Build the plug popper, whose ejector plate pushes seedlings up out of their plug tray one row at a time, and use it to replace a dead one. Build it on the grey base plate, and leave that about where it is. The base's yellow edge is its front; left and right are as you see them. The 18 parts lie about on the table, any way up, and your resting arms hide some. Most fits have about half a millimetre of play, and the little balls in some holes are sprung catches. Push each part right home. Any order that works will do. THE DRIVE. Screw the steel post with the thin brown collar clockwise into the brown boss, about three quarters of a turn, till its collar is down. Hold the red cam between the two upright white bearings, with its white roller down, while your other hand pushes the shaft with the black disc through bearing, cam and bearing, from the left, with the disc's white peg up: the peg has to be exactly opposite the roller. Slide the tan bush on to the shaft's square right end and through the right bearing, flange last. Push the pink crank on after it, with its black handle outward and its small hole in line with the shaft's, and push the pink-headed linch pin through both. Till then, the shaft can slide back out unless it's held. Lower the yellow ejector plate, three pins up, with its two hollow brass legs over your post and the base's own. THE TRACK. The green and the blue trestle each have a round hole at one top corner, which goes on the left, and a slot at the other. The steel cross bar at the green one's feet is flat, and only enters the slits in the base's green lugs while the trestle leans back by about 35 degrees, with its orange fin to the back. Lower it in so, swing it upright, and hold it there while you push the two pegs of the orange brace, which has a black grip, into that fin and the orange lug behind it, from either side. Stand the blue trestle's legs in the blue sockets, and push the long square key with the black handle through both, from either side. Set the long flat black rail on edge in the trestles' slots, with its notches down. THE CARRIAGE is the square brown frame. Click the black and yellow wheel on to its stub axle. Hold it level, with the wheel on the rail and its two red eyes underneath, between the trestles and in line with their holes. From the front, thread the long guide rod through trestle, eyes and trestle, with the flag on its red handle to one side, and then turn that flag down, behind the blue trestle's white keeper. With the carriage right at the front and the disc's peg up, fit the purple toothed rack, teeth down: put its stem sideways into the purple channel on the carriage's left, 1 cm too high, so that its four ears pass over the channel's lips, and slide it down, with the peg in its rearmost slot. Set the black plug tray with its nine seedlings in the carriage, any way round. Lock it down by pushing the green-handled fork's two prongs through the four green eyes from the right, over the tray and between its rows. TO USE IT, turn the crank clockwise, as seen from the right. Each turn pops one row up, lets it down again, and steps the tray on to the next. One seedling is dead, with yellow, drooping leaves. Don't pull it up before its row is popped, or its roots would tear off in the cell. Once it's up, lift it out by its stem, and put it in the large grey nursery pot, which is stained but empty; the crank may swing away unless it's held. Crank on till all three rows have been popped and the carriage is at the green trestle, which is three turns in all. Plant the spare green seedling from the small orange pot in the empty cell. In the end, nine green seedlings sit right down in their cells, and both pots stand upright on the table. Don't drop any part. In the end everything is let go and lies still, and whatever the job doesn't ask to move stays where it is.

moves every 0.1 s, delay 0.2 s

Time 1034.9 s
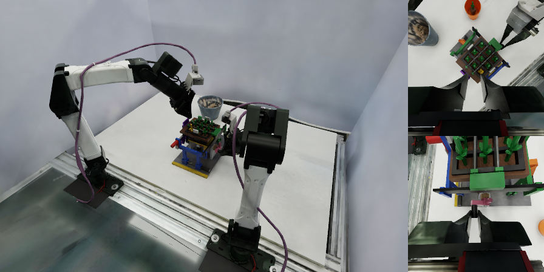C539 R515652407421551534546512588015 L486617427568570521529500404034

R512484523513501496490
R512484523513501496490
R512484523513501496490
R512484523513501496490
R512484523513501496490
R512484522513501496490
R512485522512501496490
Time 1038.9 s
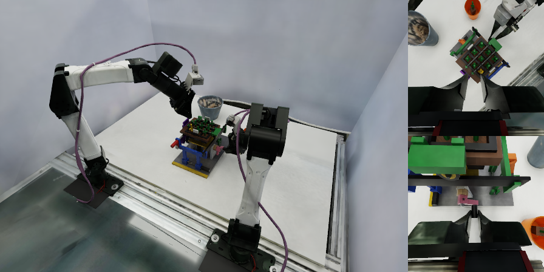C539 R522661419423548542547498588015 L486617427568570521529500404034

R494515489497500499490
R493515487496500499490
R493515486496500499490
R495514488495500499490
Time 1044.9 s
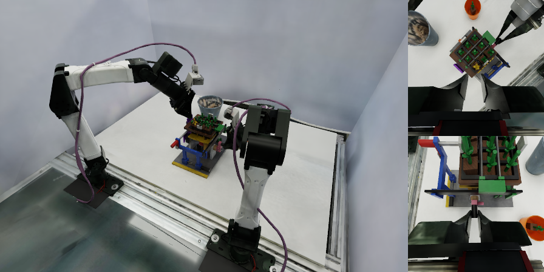C539 R519648413423549541547499588015 L486617427568570521529500404034

hold
hold
L505499503508498497500
L511497506516497494500
L512502501518499494500
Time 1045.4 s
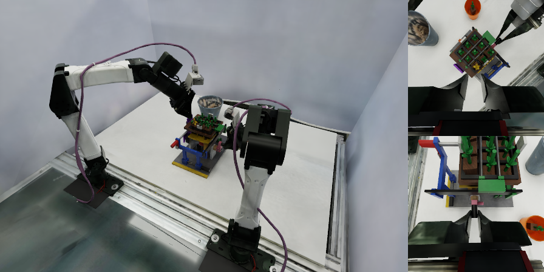C539 R519648413423549541547500588015 L486617427568570521529500404034

L509500498516500494500
L507496499513500494500
L504492502510499494500
L505493504508499495500
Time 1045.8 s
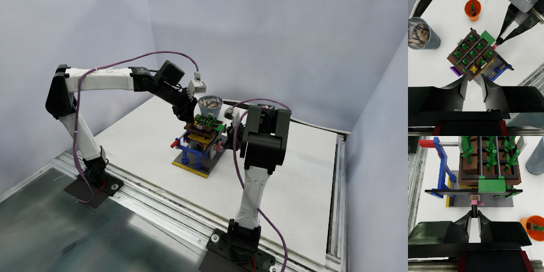C539 R519648413423549541547500588015 L488622425569567527528510405034

L505495504506499496500
L505497504505499497500
L505500503503500498500
L505504504
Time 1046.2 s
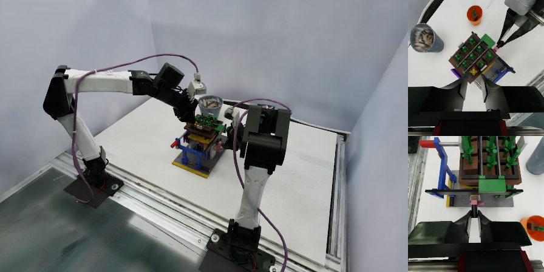C539 R519648413423549541547500588015 L490622425571564531529514405034

L504506504
L503507504
L502507503
L502506503
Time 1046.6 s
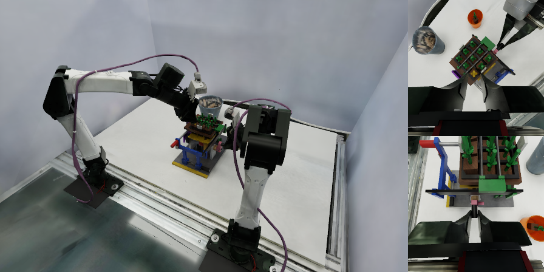C539 R519648413423549541547501588015 L491621426572562532529515405034

L502506502
L502506502
L502506502
L502507502
L502507502
L502506502
L501507502
L501507502
L501507502
L501507502
L501507502
L501506502
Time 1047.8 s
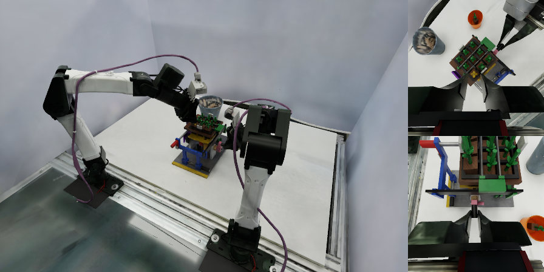C539 R519648413423549541547501588015 L491621426572561532529515405034

L501504501
hold
hold
hold
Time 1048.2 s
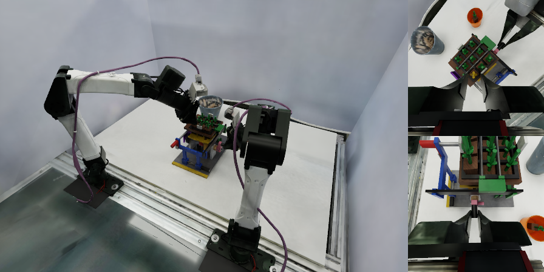C539 R519648413423549541547501588015 L491623426572562531528515405034

L500499501501499501466
L500500501500499501466
L500500502500499501478
L500499501500499500495
